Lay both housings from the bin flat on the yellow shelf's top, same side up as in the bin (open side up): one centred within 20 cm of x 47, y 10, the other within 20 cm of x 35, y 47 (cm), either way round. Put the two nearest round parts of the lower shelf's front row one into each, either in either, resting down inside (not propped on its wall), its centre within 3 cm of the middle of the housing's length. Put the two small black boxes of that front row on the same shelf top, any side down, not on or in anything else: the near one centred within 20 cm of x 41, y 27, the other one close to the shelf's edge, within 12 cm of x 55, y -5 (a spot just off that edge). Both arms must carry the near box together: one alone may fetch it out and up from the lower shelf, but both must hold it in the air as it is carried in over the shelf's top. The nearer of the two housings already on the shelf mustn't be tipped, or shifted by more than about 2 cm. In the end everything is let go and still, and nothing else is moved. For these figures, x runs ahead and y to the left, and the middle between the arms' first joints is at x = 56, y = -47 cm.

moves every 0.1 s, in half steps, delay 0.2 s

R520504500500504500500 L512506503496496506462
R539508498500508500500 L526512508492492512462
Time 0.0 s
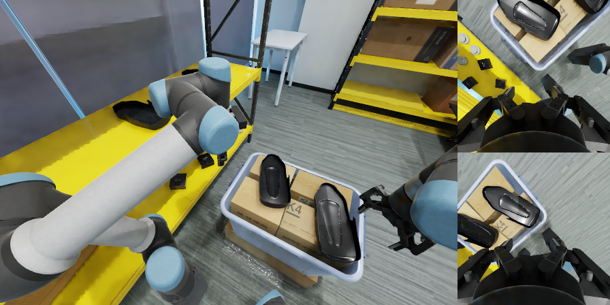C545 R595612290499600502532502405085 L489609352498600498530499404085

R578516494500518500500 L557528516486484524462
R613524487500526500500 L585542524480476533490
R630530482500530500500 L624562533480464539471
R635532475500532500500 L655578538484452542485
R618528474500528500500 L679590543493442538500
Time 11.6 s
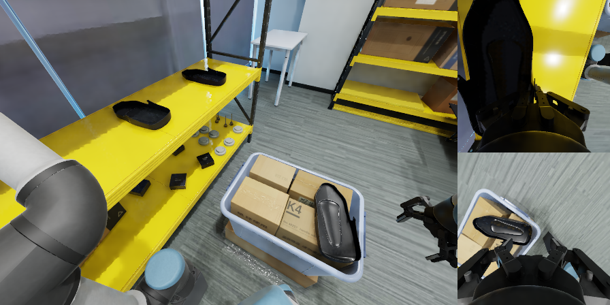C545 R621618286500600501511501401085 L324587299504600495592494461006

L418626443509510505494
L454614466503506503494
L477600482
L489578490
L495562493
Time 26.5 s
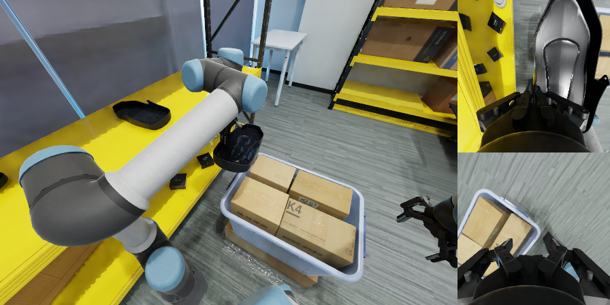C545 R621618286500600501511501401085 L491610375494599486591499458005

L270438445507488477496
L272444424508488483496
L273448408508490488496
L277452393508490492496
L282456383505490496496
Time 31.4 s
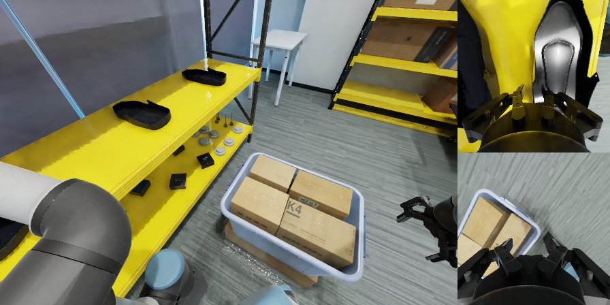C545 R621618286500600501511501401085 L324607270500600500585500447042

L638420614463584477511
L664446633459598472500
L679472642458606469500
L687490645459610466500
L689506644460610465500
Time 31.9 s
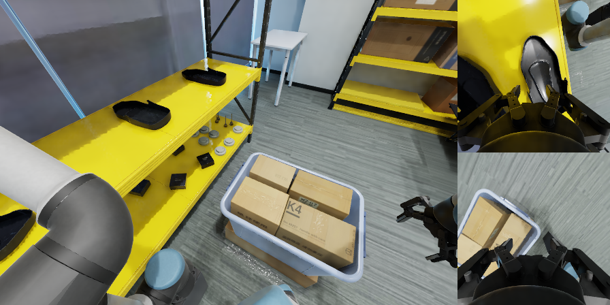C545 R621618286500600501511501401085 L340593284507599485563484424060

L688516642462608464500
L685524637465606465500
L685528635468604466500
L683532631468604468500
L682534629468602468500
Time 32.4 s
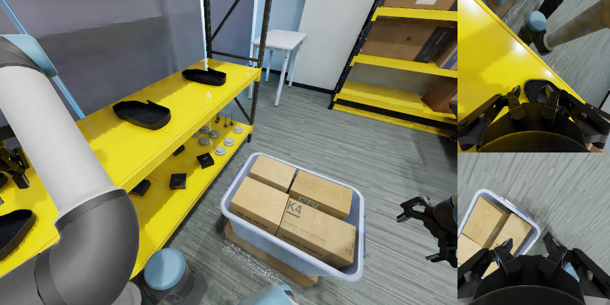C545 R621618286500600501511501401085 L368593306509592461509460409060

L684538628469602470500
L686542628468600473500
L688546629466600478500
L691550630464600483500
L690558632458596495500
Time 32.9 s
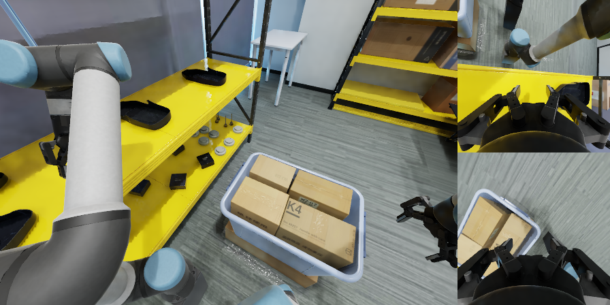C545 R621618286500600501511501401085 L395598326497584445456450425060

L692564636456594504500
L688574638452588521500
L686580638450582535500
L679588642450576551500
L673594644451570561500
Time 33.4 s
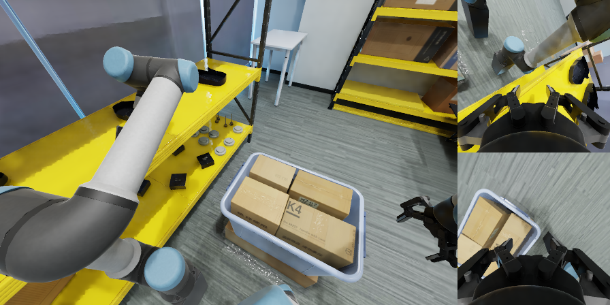C545 R621618286500600501511501401085 L425608349466569436427438472060

L663606651450562564500
L657612656450554566500
L642624662447546558500
L630634665444538551500
L615646670438530538500
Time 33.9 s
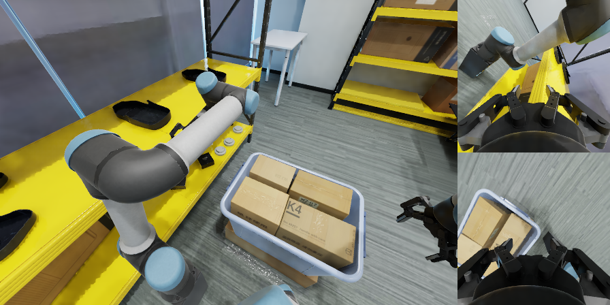C545 R621618286500600501511501401085 L450622371428535440448416513060

L602654671434524529500
L587662671432518519500
L574670673429512512500
L558676669431506502500
L541682666433502497500
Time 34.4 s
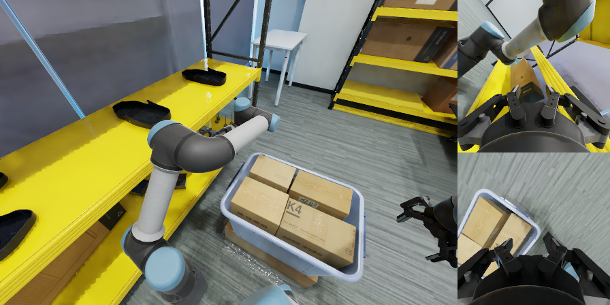C545 R621618286500600501511501401085 L464641394417506444465417543060

L515686653442494487500
L493688641449486479500
L456692622466474467500
L425696608479462457500
L394698586493452450500
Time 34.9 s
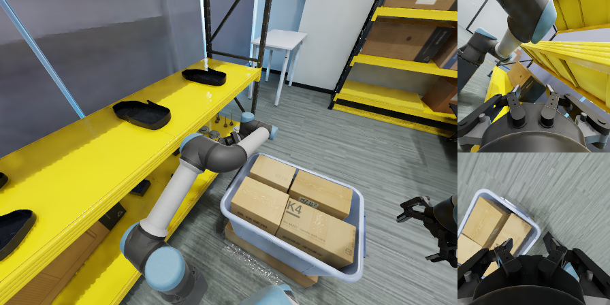C545 R621618286500600501511501401085 L470667419417491444462436567060

L370698571504446446500
L353696559515440441500
L341692551523436437500
L331686549532432433500
L327682548539428430500
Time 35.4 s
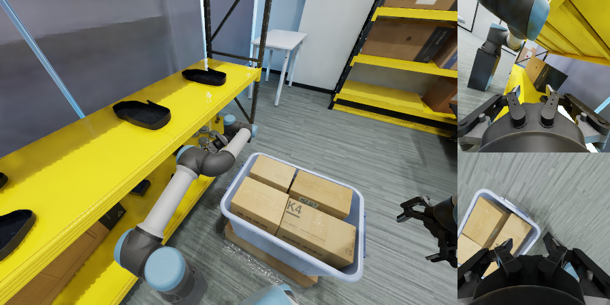C545 R621618286500600501511501401085 L454696432433509426432452556060

L327670548545428430500
L329660549547428429500
L349640545546438436500
L367620541542446442500
L396594531534458454500
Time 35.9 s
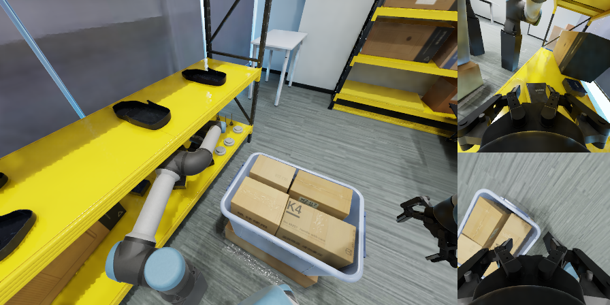C545 R621618286500600501511501401085 L429722439474543414405475517060

L419572525528468464500
L447548515518480477500
L468530508511488486500
L482518504506494493500
L491510500
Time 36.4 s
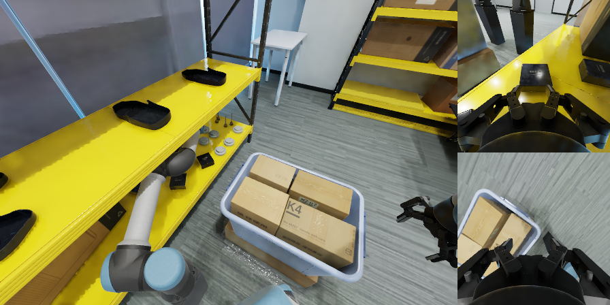C545 R621618286500600501511501401085 L414735444505561421400498493060

L496504500
hold
hold
hold
hold
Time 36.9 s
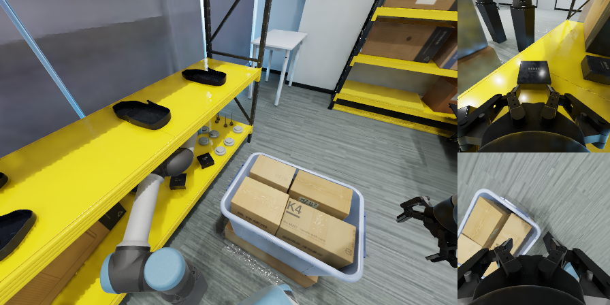C545 R621618286500600501511501401085 L413737444507562422400500491060

hold
L498516495497500499500
L493536490
L494558487
L496576486
L497570484
L499558483
L501542482
L501528482
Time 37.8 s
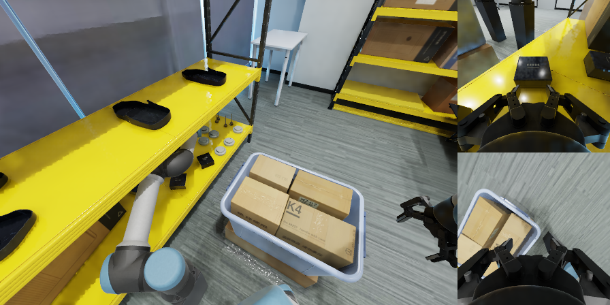C545 R621618286500600501511501401085 L412743443507561421400500491060

L503518481496500500500
L503510481
L502502466489500500500
L505498452482500499500
L507492431475500498500
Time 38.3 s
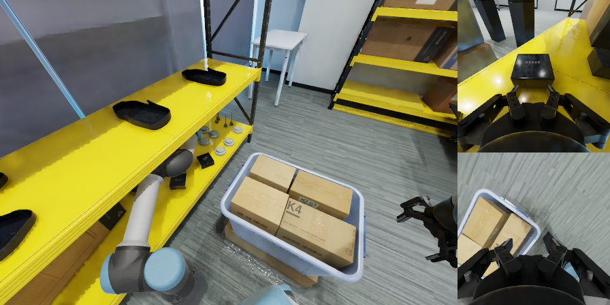C545 R621618286500600501511501401085 L412747440507560420400500491060

L508490415468500497500
L510488404463500497500
L511486397461500496500
L512486394459502496500
L513486391462502497500
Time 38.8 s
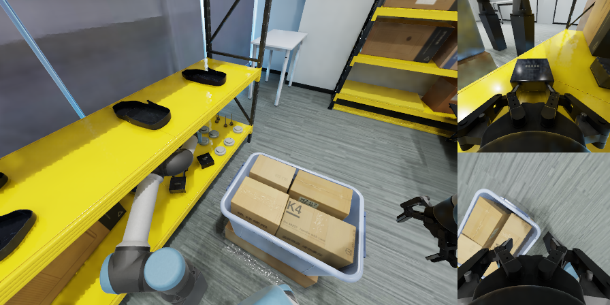C545 R621618286500600501511501401085 L413746430508549413400500491060

L511490392462502497500
L512492394464502498500
L512496409471502498500
L512496423475502498500
L510498448482500499500
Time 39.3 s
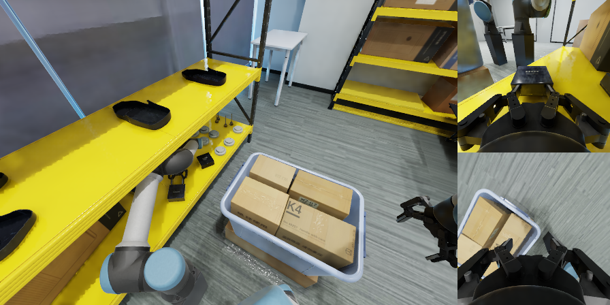C545 R621618286500600501511501401085 L414745414508531405400500491060

L508498468488500499500
L505498482493500499500
L505500491
L503500497
hold
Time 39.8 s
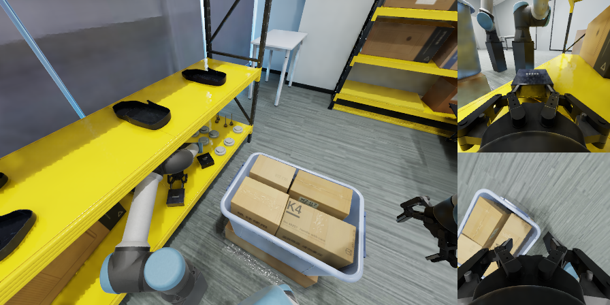C545 R621618286500600501511501401085 L415744406508522403400500491060

hold
hold
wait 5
L500500509500500500525
L498498521500500500525
L499494542502500504525
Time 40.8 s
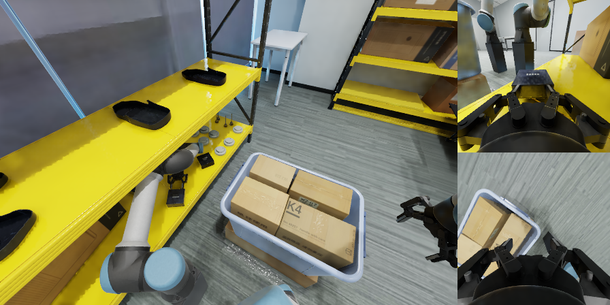C545 R621618286500600501511501401085 L415744406508521403400500492060

L496488561504498505525
L503476595517488528516
L508468626527476547500
L513466638534462568500
L518466643538450580500
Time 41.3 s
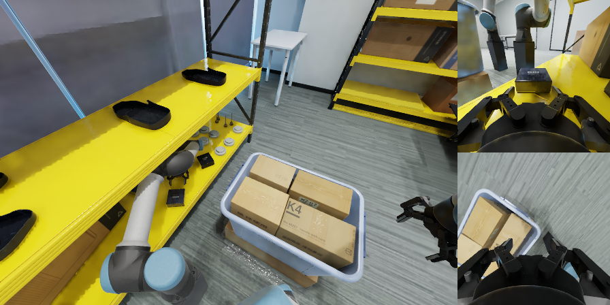C545 R621618286500600501511501401085 L415743413508524403401497490085

L520472638536438585500
L522476633534432588500
L523480630531424585500
L525484629530418583500
L530486631526414578500
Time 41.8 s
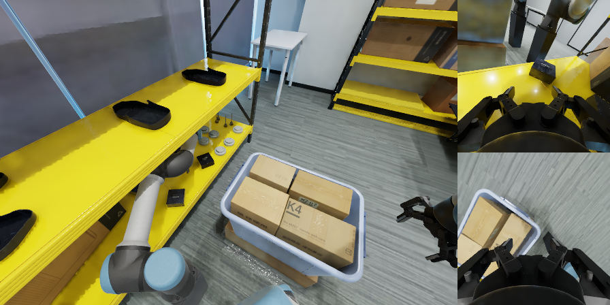C545 R621618286500600501511501401085 L419738436518549415418460459085

L535486633524408575500
L545484640524404568500
L552484646523400562500
L577484658526404550500
L602482671530408537500
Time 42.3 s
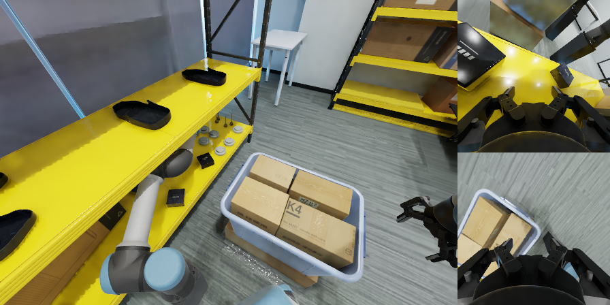C545 R621618286500600501511501401085 L424737454528567432460444428085

L634480673537428519500
L656480669542446505500
L675482657550470493500
L688482646553490487500
L690480632559506485500
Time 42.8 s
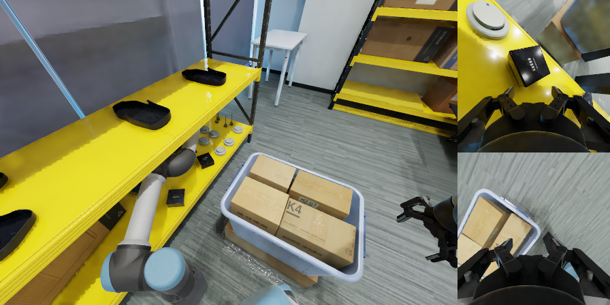C545 R621618286500600501511501401085 L443736481540583462506456410085

L689476620561518484500
L669478600557522486500
L652476586553524487500
L621478565544522491500
L594480550536518493500
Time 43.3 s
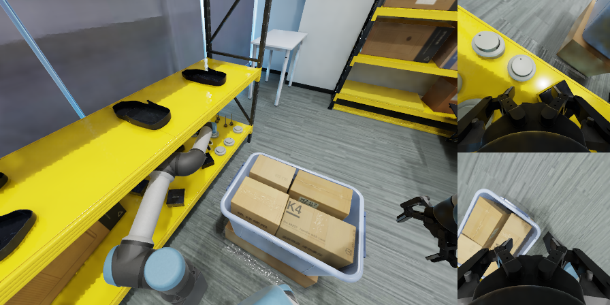C545 R621618286500600501511501401085 L467735498545588483500481402085

L560482532524512496500
L537484519516508497500
L518486512508504499500
L510488507
L504488505
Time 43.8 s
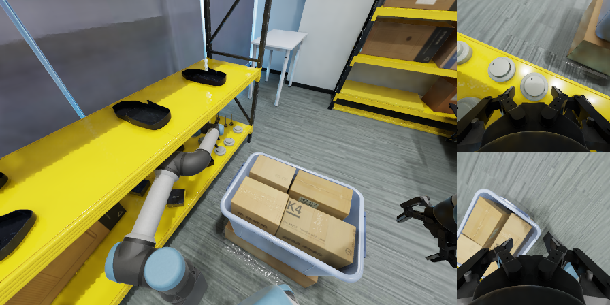C545 R621618286500600501511501401085 L481733505547588494491498400085

L502490504
L501494502
hold
hold
hold
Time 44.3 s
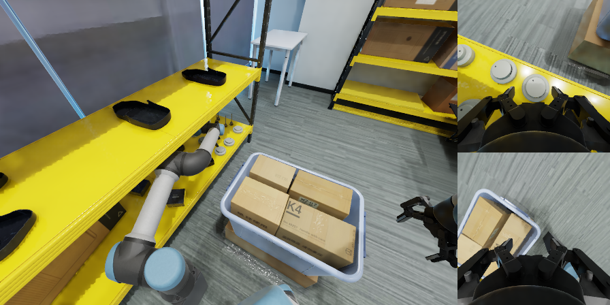C545 R621618286500600501511501401085 L481732505547588495490499400085

L504514494500504500500
L508532488500506500500
L516554486500508500500
L522574486500506500500
L523574488
L521572488
L517562490
L514554492
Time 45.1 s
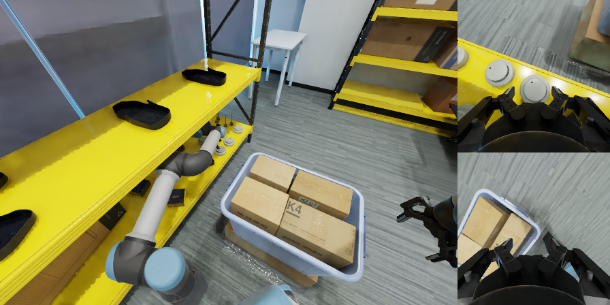C545 R621618286500600501511501401085 L484738504547588494487500401085

L510542493
L506534493
L502526495
L500520496
L500518496
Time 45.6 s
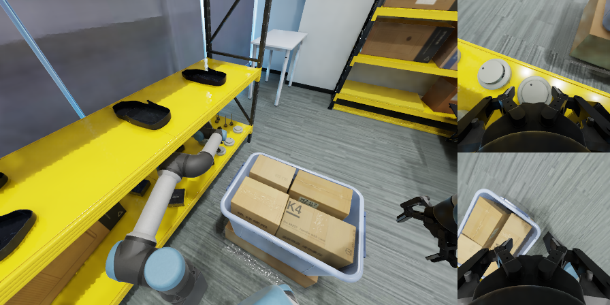C545 R621618286500600501511501401085 L486743504547588494487500401085

L500516496
L500512496
L499510498
L499506498
L499504498
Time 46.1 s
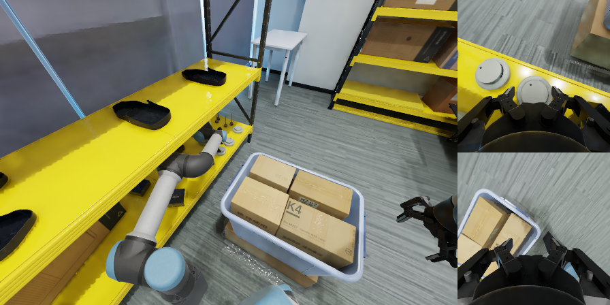C545 R621618286500600501511501401085 L486745503547588494487500401085

hold
hold
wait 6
L501496502
L501496502500500500460
L499494503500500500460
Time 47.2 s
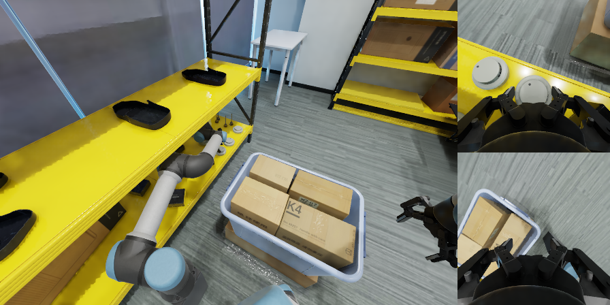C545 R621618286500600501511501401085 L486746503547588493487499401085

L499494503502500499460
L499496503
L498498501502500499460
L497500499501500502460
L491484500501500502460
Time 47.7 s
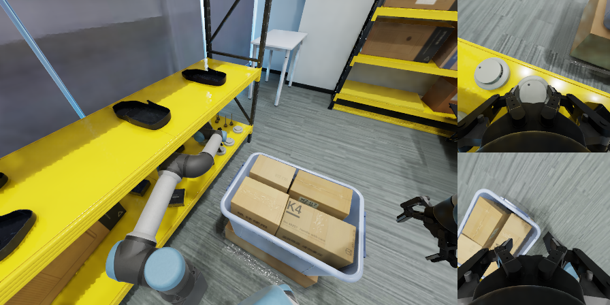C545 R621618286500600501511501401085 L486745503547588494487500401065

L485468500500500500460
L477444502
L469422503
L469420503
L469424505
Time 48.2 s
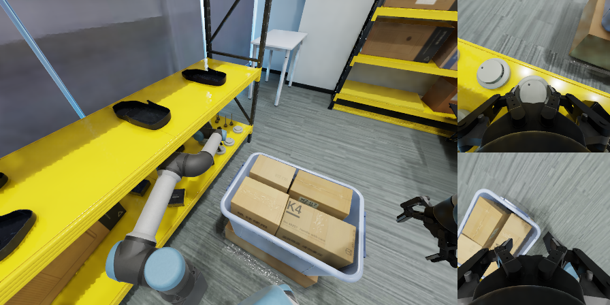C545 R621618286500600501511501401085 L485742503546588494487500401063

L477444503
L484462503
L489476505
L493484503
L495488504
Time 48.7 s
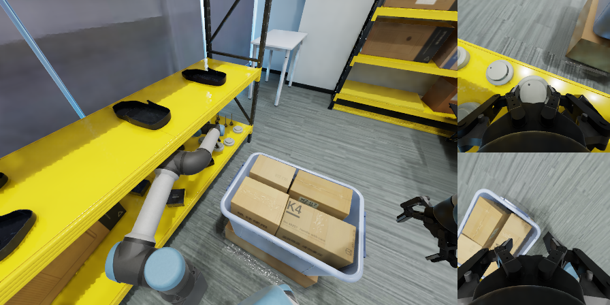C545 R621618286500600501511501401085 L482733503546588493487499401063

L495490504
L495492504
L497494503
L498496501
hold
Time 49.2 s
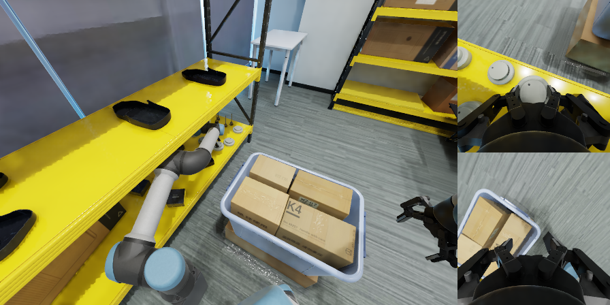C545 R621618286500600501511501401085 L481732504547588494487500401063

hold
hold
L501504497
L501504497
L502504499
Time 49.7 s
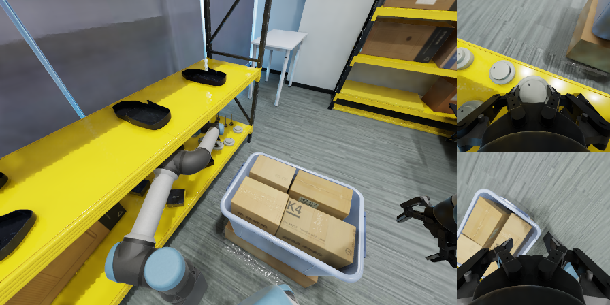C545 R621618286500600501511501401085 L481731504547588494487500401063

hold
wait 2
L508500508497492503490
L516498512496484506490
L534494527494462511490
L550492539492444517490
